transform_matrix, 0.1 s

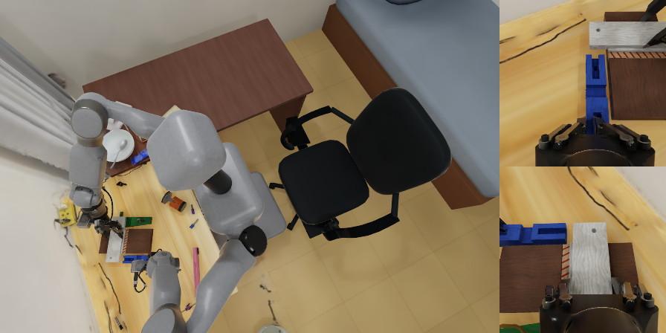R 539 -83 23, 21 46 -87, 91 -42 -1, 59. L 438 83 12, 45 -22 -87, -42 -91 0, 11. Camera -7 210 1188, -13 -28 -95, -90 43 0
right matrix: 0.372 0.905 0.206 0.539 0.783 -0.425 0.455 -0.083 0.499 -0.008 -0.866 0.023; gripper: 0.059
left matrix: 0.785 -0.424 0.452 0.438 -0.365 -0.906 -0.216 0.083 0.501 0.005 -0.865 0.012; gripper: 0.011

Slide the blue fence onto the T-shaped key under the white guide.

right matrix: 0.372 0.905 0.204 0.539 0.783 -0.425 0.454 -0.083 0.498 -0.009 -0.867 0.023; gripper: 0.017
left matrix: 0.784 -0.420 0.457 0.443 -0.362 -0.907 -0.214 0.076 0.504 0.003 -0.864 0.009; gripper: 0.000
